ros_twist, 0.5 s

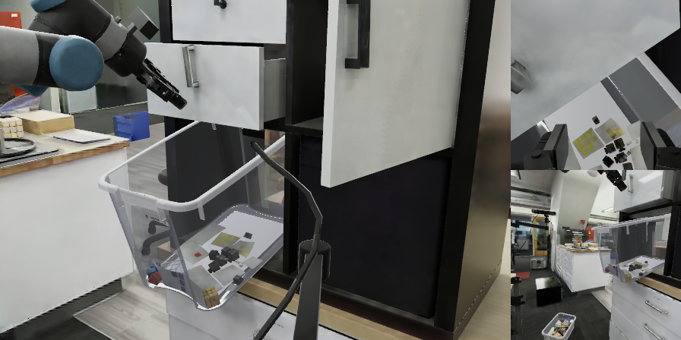R 608 -8 425, 73 -20 -65, -47 -84 -27, 47. Camera -113 -741 570, 77 57 -28, 59 -80 0

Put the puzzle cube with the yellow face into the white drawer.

twist: {linear: {x: -0.013, y: -0.011, z: -0.052}, angular: {x: 0.27, y: 0.14, z: -0.35}}
gripper: {position: 0.047}
